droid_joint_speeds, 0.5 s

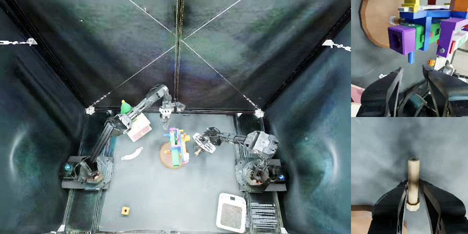R joints -31 13 32 5 45 99, 159 -166 14, -4 3 -100, -68 -74 0, 14. L joints 44 46 -52 -41 120 20, 227 61 206, -70 -7 -71, -70 -13 70, 27. Camera -217 19 1256, 44 -1 -90, 1 -100 2

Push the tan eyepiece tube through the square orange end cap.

[0.09, -0.22, 0.02, 0.02, 0.14, 0.02, 1.00, -0.12, -0.35, 0.16, 0.04, -0.12, 0.01, 0.43]
